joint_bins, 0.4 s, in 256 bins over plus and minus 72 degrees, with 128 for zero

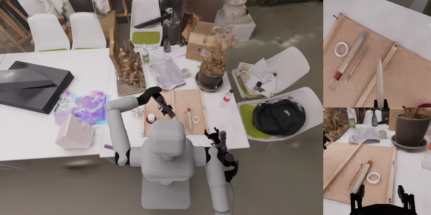R joints -66 9 34 -126 29 -6 33, 249 -336 162, 93 23 -29, 23 -97 -3, 71. L joints -92 19 112 -80 -20 -4 -54, 419 -28 134, -7 -34 -94, -56 79 -25, 13. Camera -181 23 1357, 47 0 -88, -1 -100 -1

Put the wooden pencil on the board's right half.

128 128 128 128 128 128 128 255 145 97 125 168 147 88 125 24
